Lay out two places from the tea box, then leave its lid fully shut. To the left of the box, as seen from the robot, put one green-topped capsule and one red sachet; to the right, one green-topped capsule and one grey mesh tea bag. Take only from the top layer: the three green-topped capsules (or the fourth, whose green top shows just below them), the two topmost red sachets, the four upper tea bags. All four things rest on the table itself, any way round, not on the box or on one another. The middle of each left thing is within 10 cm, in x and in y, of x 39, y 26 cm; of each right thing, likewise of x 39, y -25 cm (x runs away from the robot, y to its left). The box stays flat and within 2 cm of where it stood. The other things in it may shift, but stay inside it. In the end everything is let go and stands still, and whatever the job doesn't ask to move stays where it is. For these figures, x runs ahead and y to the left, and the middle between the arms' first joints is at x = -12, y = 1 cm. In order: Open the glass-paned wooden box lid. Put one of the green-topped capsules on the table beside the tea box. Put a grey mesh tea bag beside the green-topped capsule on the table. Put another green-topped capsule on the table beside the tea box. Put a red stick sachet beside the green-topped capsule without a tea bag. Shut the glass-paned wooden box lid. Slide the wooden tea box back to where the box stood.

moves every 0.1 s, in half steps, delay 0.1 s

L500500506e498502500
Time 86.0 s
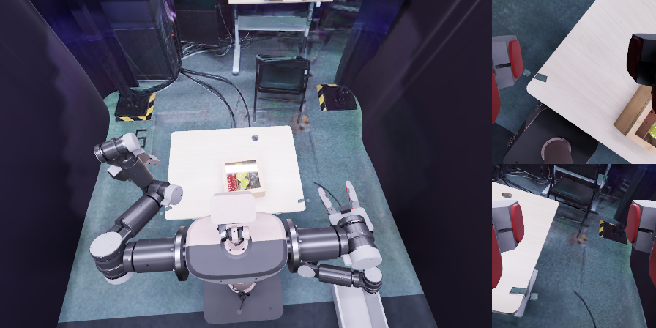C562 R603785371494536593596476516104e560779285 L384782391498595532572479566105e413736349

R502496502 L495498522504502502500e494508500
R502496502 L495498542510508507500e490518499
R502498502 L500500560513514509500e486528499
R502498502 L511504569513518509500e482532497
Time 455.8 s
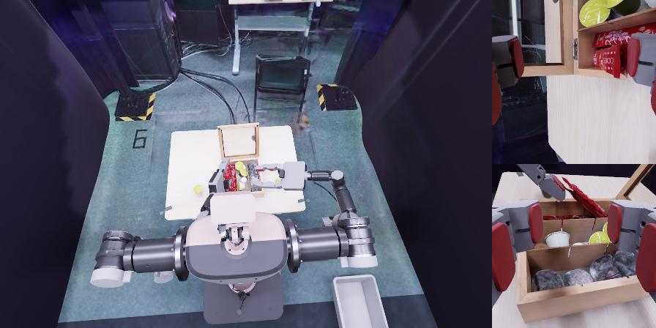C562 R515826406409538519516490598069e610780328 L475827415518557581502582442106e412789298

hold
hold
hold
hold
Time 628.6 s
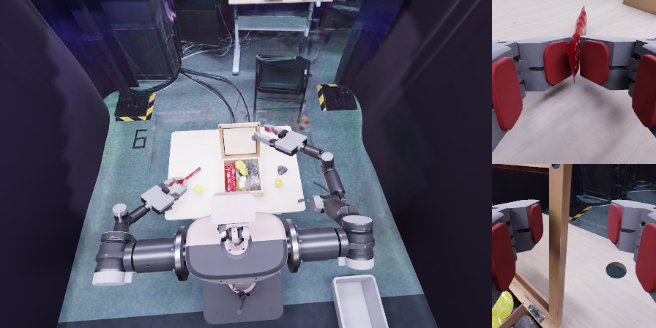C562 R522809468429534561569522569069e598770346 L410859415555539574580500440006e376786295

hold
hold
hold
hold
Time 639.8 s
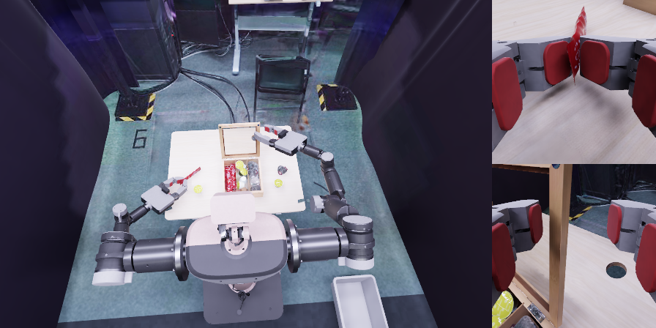C562 R522809468429534561569522569072e598770346 L410859415555539574580500440006e376786295

hold
hold
hold
hold
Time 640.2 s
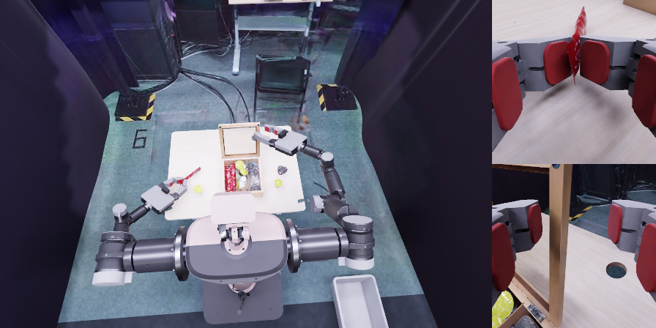C562 R522809468429534561569522569071e598770346 L410859415555539574580500440006e376786295

hold
hold
hold
hold
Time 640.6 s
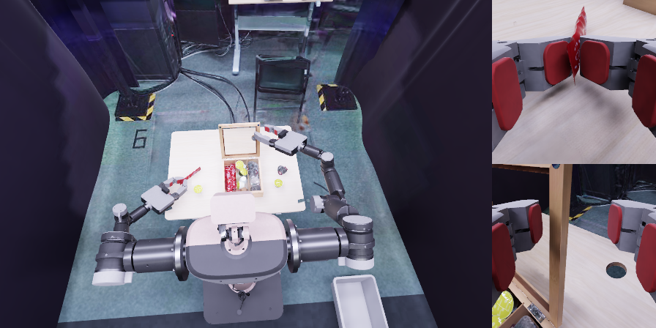C562 R522809468429534561569522569068e598770346 L410859415555539574580500440006e376786295

hold
hold
hold
R478500499 L500498502500500500540
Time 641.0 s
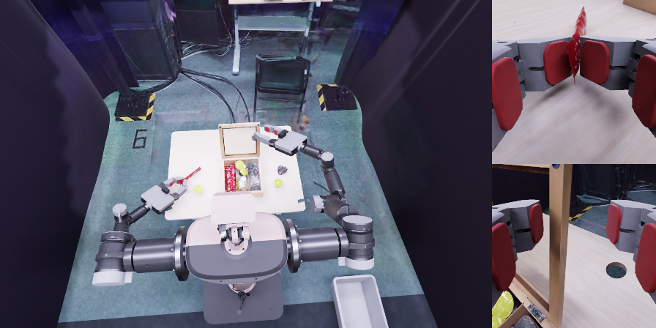C562 R522809468429534561569522569069e597770346 L410859415555539574580500440006e376786295

R456500495 L500500500500500500540
R448498493 L500500500500500500540
R450498493502498498500 L500498500500500500540
R471496484507490486500 L500500500500500500524
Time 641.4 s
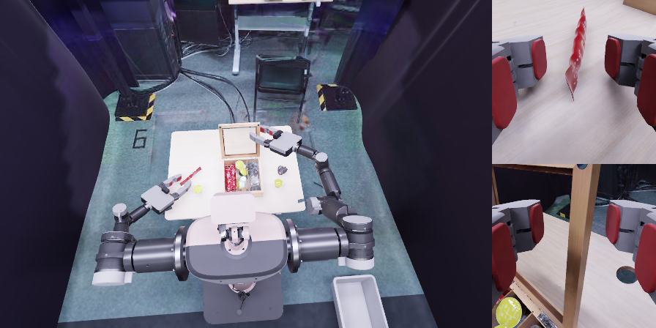C562 R514810467429535561569521569070e595771345 L410859415555539574580500440072e376786295

R494494476512484477500 L500500500500500500505
R506494474514482473500 L496478496
R508494472514482473500 L491458489
R510494473512480473500 L491454483
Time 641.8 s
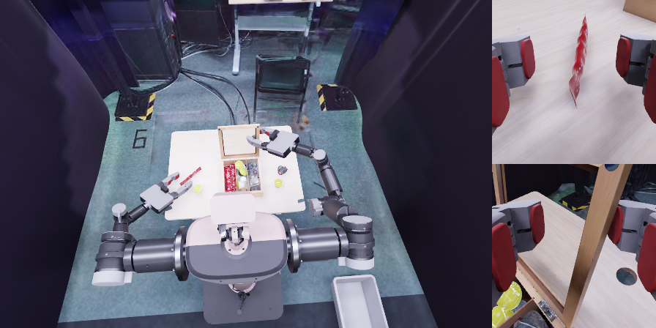C562 R511809461428542555563505578070e597770346 L409855415555538574581500441086e376786292

R510494475512478473500 L491452483
R512492475510476473500 L491448485
R512492475510476475500 L491444487
R514492475510478475500e510466525 L493436489
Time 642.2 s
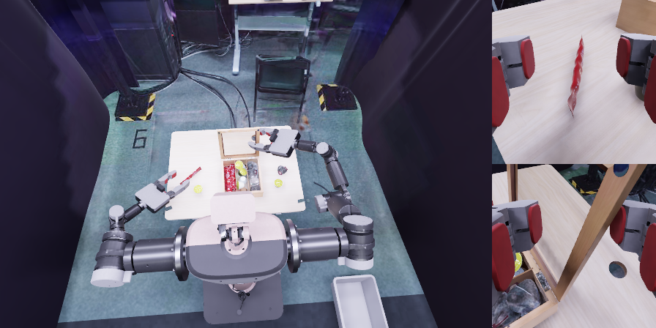C562 R513808455429552547548488587071e602764351 L407844412555538574580500440086e375787285

R514492473508478474500 L493432489
R514488469504474474500 L495428492
R516488467502474474500 L495426492
R516480467506472474500 L496458494
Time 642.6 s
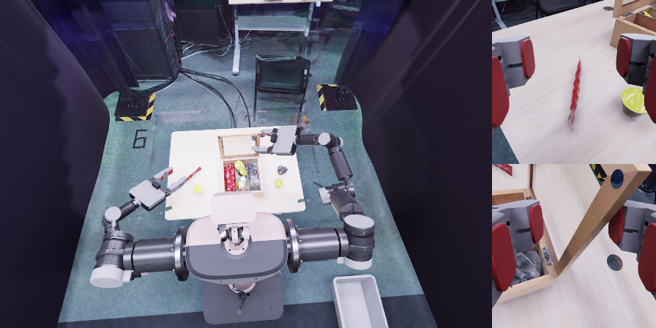C562 R515807448432564536527477593069e604755357 L406829410555539574580500440086e373786280

R514476465510468477500 L498490498
R511472461513464481500 L500502500
R507468456517460483500
R500488438513460489500
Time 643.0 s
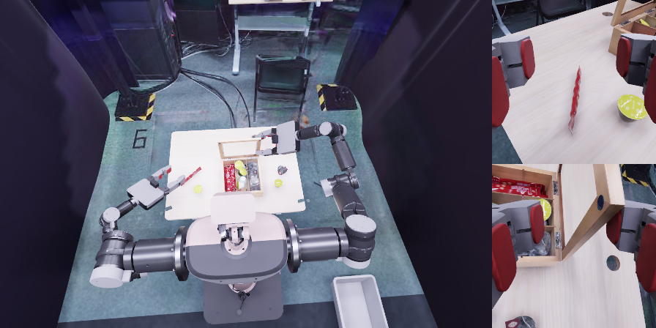C562 R518802439435572525498466594070e605746361 L406825410555538574580500440086e373786279

R493510421507462492500
R492530415508462495500
R493542417512462495500
R493552423520462501500e510570463
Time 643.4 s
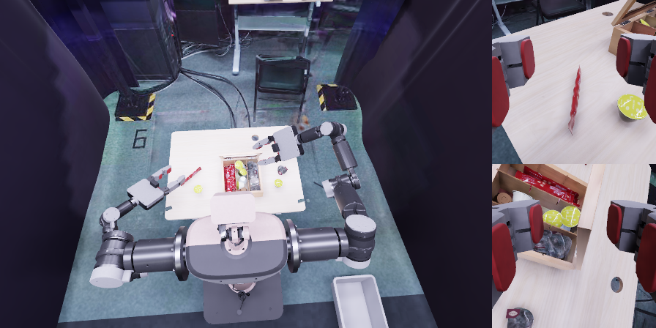C562 R517804423434574512469459586070e607747360 L406825410555538574580500440086e373786279

R493562425526458506500e513584451
R494570433530458508500
R496572442533458510500
R499574452525466510500
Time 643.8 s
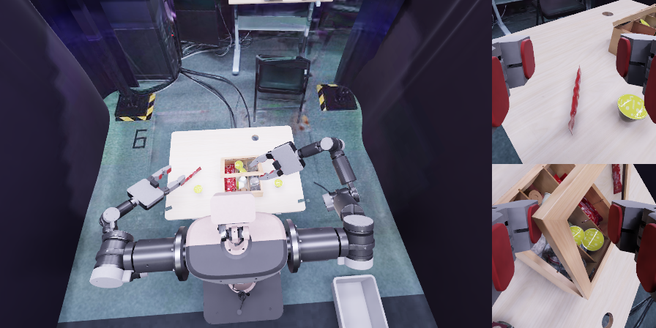C562 R515819406428569504444438556072e610763350 L406826410555538574580500440086e373786279

R501570460517474509500
R499540478510486505500
R500510494
hold
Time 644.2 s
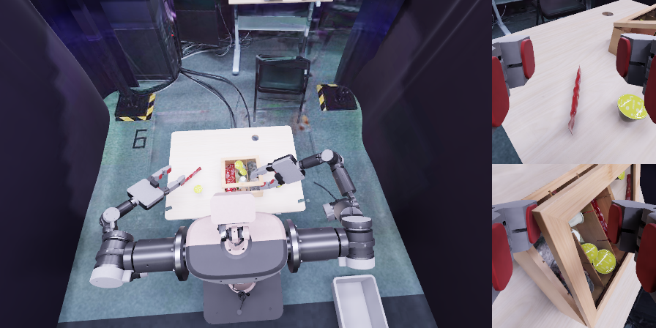C562 R516829400425566501441433544071e611769344 L406826410555538574580500440086e373786279

hold
hold
hold
hold
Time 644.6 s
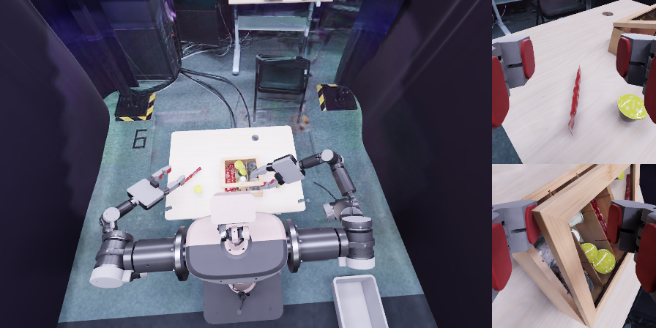C562 R515829400425566501441432544070e611769344 L406826410555538574580500440086e373786279

hold
hold
hold
hold
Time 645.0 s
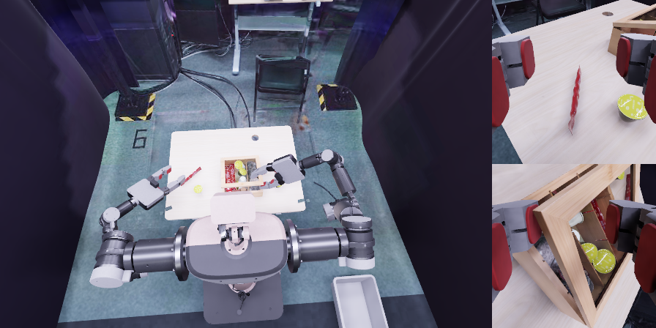C562 R515829400425566501441432544071e611769344 L406826410555538574580500440086e373786279

hold
hold
hold
hold
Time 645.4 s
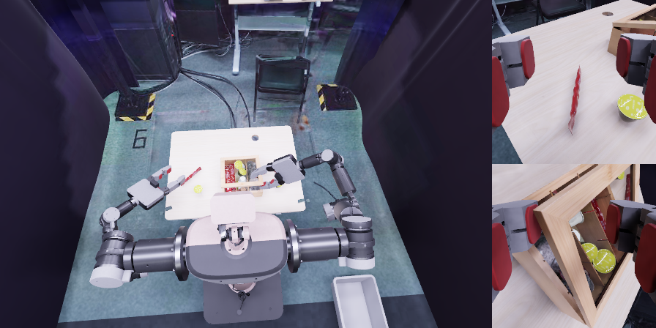C562 R516829400425566501441432544070e611769344 L406826410555538574580500440086e373786279

hold
hold
hold
hold
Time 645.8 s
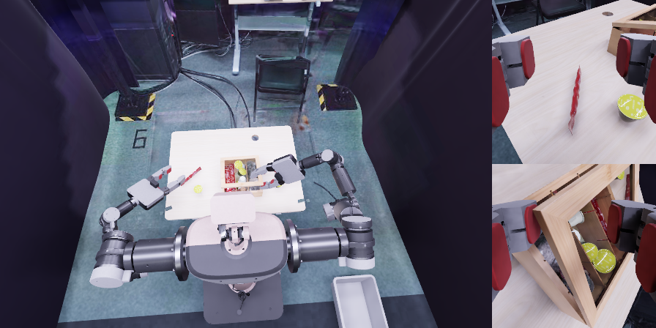C562 R516829400425566501441432544072e611769344 L406826410555538574580500440086e373786279

hold
hold
hold
hold
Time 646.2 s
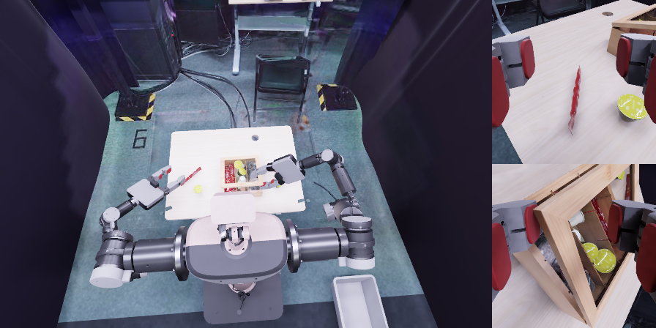C562 R516829400425566501441432544070e611769344 L406826410555538574580500440086e373786279

hold
hold
hold
hold
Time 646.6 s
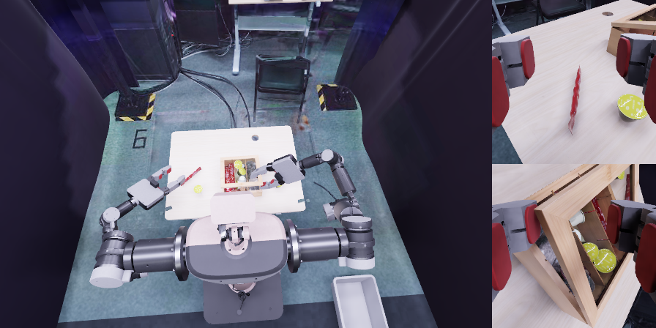C562 R516829400425566501441432544067e611769344 L406826410555538574580500440086e373786279

hold
hold
hold
hold
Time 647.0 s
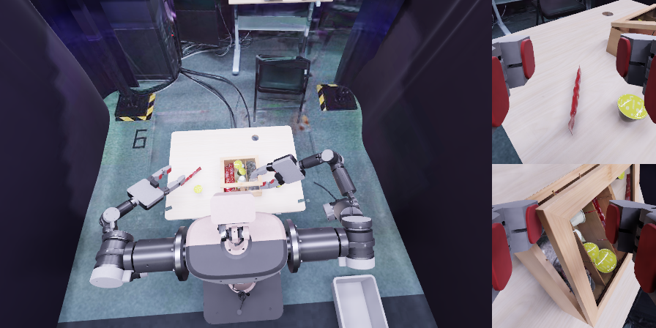C562 R516829400425566501441432544069e611769344 L406826410555538574580500440086e373786279

hold
hold
hold
hold
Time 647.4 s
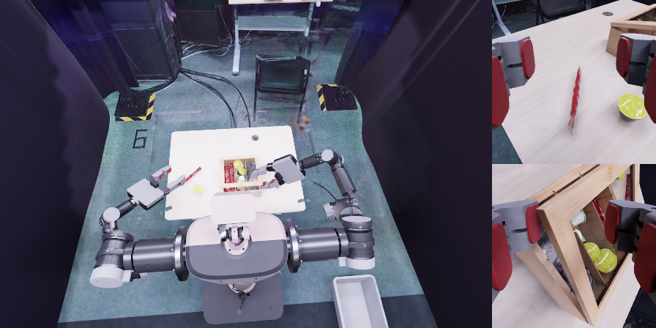C562 R516829400425566501441432544070e611769344 L406826410555538574580500440086e373786279

hold
hold
hold
hold
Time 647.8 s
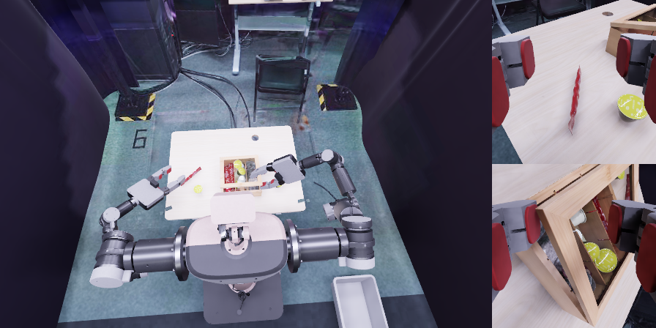C562 R516829400425566501441432544072e611769344 L406826410555538574580500440086e373786279

hold
hold
hold
hold
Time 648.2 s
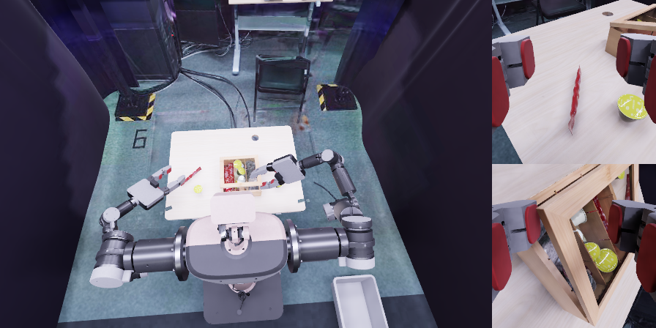C562 R516829400425566501441432544070e611769344 L406826410555538574580500440086e373786279

hold
hold
hold
hold
